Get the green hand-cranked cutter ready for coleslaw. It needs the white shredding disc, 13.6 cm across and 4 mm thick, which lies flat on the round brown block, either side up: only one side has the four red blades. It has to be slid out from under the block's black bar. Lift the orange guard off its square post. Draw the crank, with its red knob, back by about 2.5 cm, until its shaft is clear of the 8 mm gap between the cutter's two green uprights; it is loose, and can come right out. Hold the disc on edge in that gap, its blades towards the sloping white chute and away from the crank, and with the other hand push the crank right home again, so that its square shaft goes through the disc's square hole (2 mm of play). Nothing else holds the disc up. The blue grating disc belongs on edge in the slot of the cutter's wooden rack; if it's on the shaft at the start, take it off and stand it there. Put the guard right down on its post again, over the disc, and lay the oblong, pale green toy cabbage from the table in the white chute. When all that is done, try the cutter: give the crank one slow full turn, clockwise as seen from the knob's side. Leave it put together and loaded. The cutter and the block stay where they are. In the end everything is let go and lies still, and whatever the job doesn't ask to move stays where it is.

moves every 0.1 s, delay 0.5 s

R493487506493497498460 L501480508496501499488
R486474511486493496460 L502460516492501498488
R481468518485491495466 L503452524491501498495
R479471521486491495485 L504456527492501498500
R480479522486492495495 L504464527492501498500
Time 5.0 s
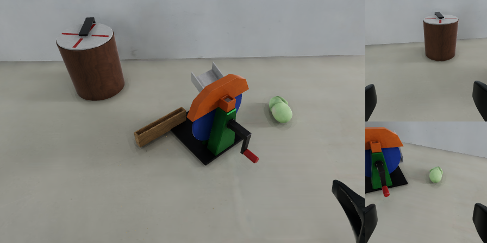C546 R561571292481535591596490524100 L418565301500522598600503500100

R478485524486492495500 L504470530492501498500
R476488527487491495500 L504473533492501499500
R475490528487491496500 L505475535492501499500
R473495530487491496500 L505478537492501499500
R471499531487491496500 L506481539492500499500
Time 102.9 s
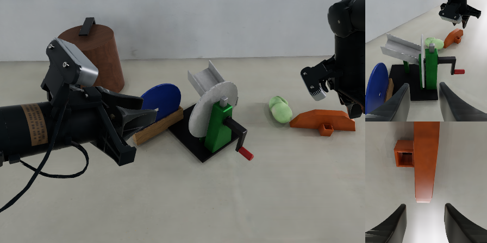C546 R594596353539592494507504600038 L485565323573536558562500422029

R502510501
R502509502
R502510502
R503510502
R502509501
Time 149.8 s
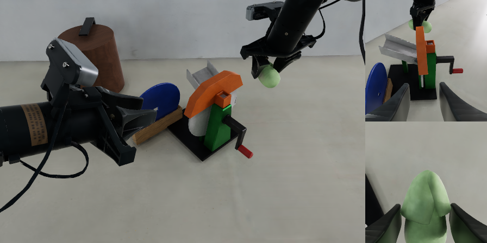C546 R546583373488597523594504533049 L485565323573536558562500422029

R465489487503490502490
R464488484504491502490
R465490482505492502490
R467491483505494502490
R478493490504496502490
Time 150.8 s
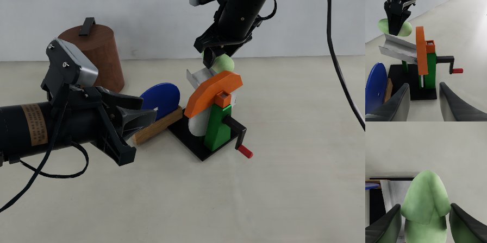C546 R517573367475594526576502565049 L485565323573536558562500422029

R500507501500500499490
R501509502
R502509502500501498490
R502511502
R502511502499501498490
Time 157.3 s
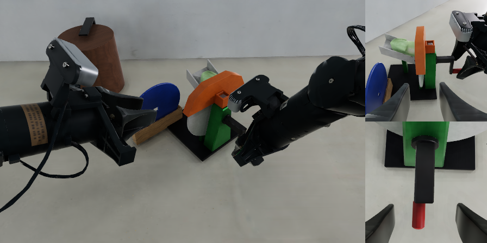C546 R532597326472591531574500567063 L485565323573536558562500422029

R501504495
R501504495
R501504495
R501504495
R501503496
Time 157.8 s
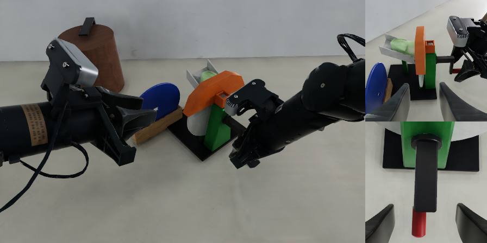C546 R531599327472591531574500567063 L485565323573536558562500422029

R500502498
hold
hold
hold
hold
R499501498500501500460
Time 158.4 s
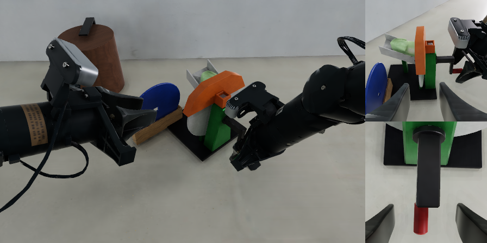C546 R531600326472591530574501567063 L485565323573536558562500422029

R498501496500501500460
R498501497500501500460
R499500499501501500472
R500499501501500500487
R500499501501500500488
R500499500501500500488
R501499500501500500488
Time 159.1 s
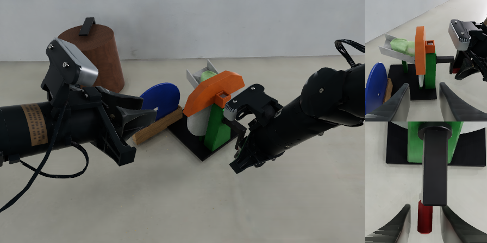C546 R530600324472591529575502567022 L485565323573536558562500422029

R497498497
R492496494
R490494492
R490493491
R490491492
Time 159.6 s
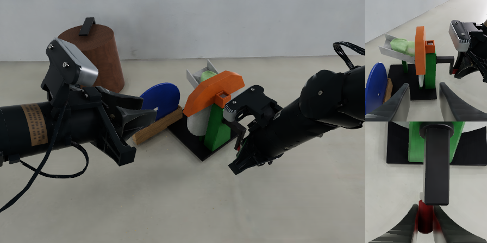C546 R530601324472591530575501566013 L485565323573536558562500422029

R491490492
R492488492
R492486493
R493485494
R494484495
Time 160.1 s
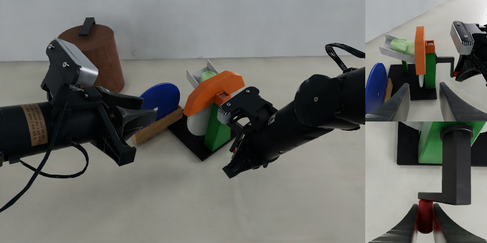C546 R527600322472591531575501566013 L485565323573536558562500422029

R495482496
R496481498
R498481499
R499480501
R501480502
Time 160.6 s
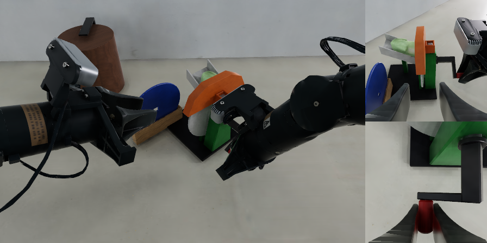C546 R524596319472591531575501566013 L485565323573536558562500422029

R502480504
R504480505
R505481506
R507482508
R508482509
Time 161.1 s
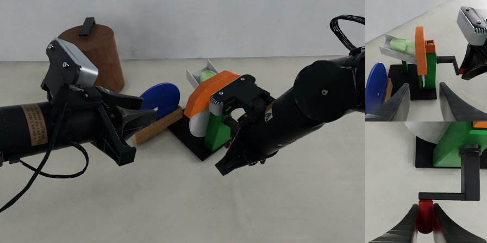C546 R524590318472591530575501566013 L485565323573536558562500422029

R509484511
R510485512
R511487513
R512489514
R513492514
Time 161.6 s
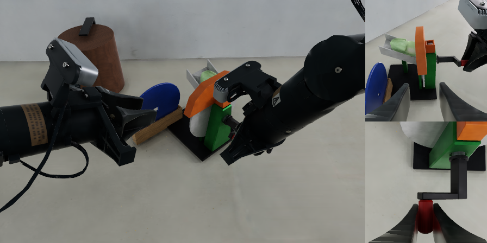C546 R525585319473592530574501567013 L485565323573536558562500422029

R514494514
R514497513
R513500512
R511502511
R510504511
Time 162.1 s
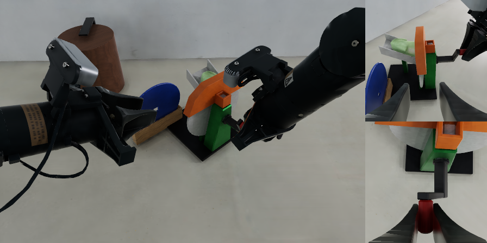C546 R529581322472591530574500568013 L485565323573536558562500422029

R510506510
R509508510
R508510509
R507511508
R505513507
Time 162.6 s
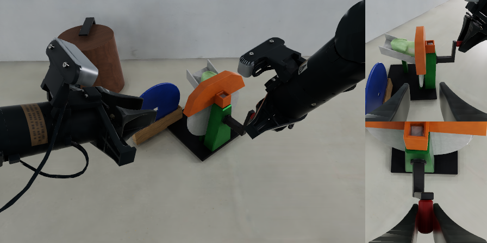C546 R534580327472591531575500566013 L485565323573536558562500422029

R504514506
R503516504
R502516503
R500516502
R499516500
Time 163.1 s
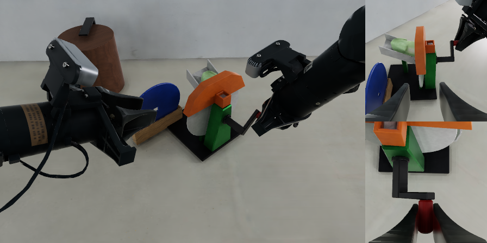C546 R538584330472591531575500566013 L485565323573536558562500422029

R497516499
R496516498
R494515496
R492514495
R490513495
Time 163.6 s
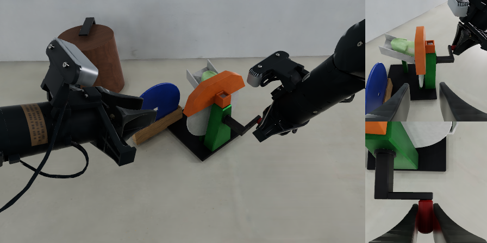C546 R539590332472591531575500566013 L485565323573536558562500422029

R489512494
R488510493
R488508493
R487505492
R487504492
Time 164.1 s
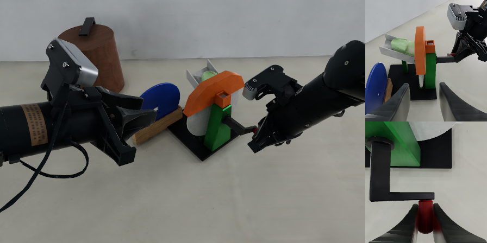C546 R538596331472591531576501565013 L485565323573536558562500422029

R487502492
R488500493
R492499496
R492497497
R492497496
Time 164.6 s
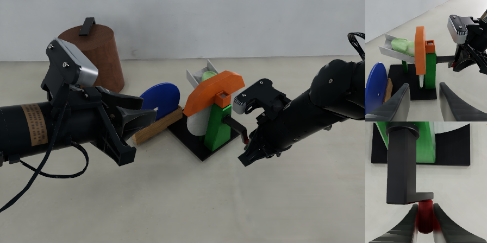C546 R534600327472591530575501567013 L485565323573536558562500422029

R491497495
R492496495
R492495495
R492495495
R493495496
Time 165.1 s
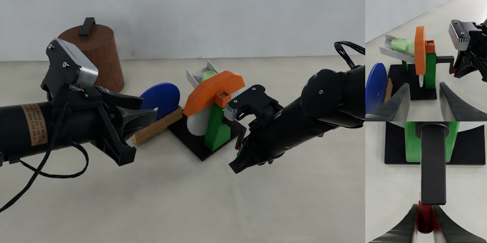C546 R530601324472591530576502565013 L485565323573536558562500422029

R495496498
R497497499
R498497500
R498498500
R498498500
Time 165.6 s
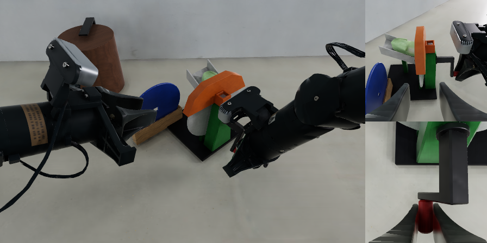C546 R528600322472591530576502565013 L485565323573536558562500422029

R498498500
R498498500
R499498500
hold
hold
hold
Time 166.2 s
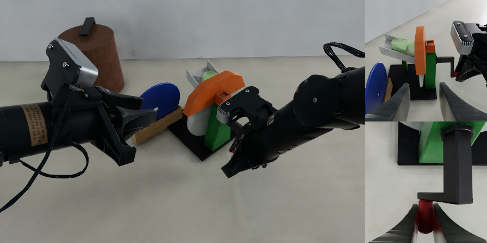C546 R527599322472591530576502565013 L485565323573536558562500422029

hold
R499499501500500500533
R499500501500500500533
R500499501500500501523
R501500502500501501505
hold
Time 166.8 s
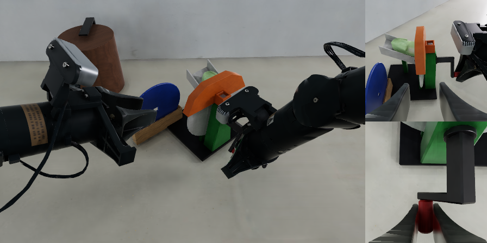C546 R527599322472591530575501566013 L485565323573536558562500422029

R501500501
R502500501
R501500502
hold
R505486495
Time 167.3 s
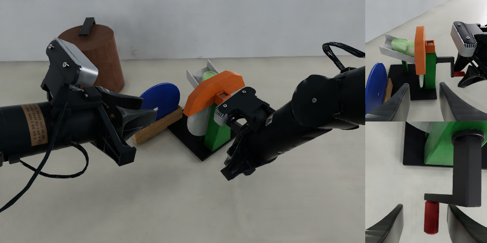C546 R526599321472591530573500568044 L485565323573536558562500422029

R510473490
R520464484
R528463481
R535466478498499498500
R539469476497498497500
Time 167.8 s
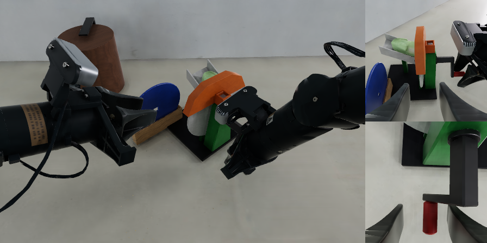C546 R527598322471591530574501567044 L485565323573536558562500422029

R528483481497497497500
R515495486497497497500
R505502492498498498500
R502503495
R502503496
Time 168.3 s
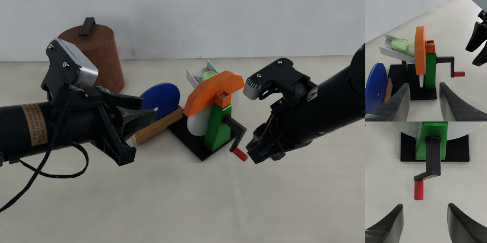C546 R535582318470590533576502565044 L485565323573536558562500422029

R502504496
R502504496
R502503496
R501502498
hold
